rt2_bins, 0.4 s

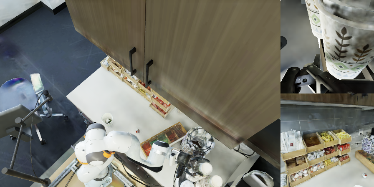R 382 -529 414, 15 -89 42, 99 17 0, 85. Camera -15 -375 1722, 35 29 -89, 64 -77 0

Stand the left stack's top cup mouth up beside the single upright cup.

0 128 128 128 128 128 128 10
